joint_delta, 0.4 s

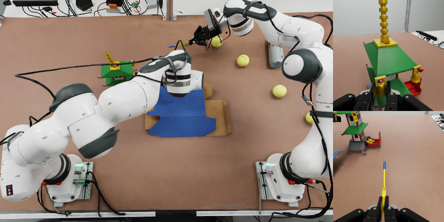R joints 3 59 24 -68 44 123 -109, 687 -111 112, -13 82 -56, 99 15 -1, 7. L joints -79 48 24 -85 33 81 -137, 434 187 172, 28 90 -34, 96 -30 0, 20. Camera -81 21 1039, 35 1 -94, 0 -100 -1

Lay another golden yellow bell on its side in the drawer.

R500500500500500500500493 L504506495518498489504480
